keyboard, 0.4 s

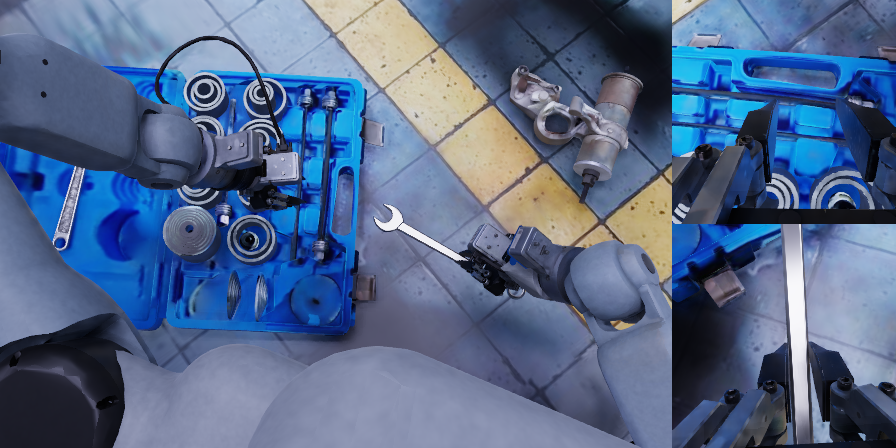R 202 1043 179, -44 87 24, 50 1 87, 14. L -56 1009 284, 53 85 6, 6 3 -100, 37. Camera 1203, 0 98 22, 100 0 0

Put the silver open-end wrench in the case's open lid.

R> a44 r2 w15 q7 x14 L> d42 r5 s19 e8 j1 z5
